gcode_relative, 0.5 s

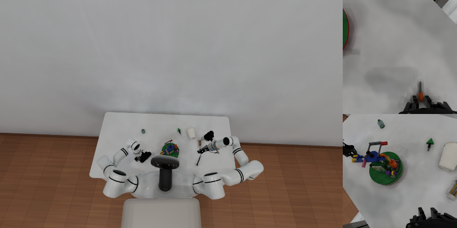R 301 -249 151, 10 44 -89, 68 -68 -26, 19. L 274 220 11, 0 0 -100, -73 69 0, 19. Camera -149 -22 1473, 50 0 -86, 1 -100 1

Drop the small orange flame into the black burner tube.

T1 G91 G1 X0.0 Y0.0 Z0.0 A0.0 B0.0 C0.0 S19.9
T2 G91 G1 X0.4 Y0.0 Z-1.1 A0.4 B-0.2 C-0.1 S9.2
